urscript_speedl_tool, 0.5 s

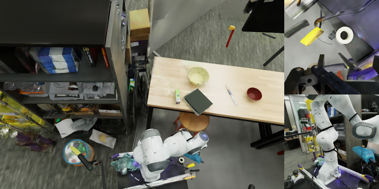R 383 1526 226, -13 97 -20, -88 -2 48, 82. Camera 1564, 1 89 45, 100 -1 0

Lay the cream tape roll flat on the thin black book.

speedl(in_tool([0.012, -0.003, 0.009, -0.05, 0.01, -0.01]), a=5)
rq_move(14)
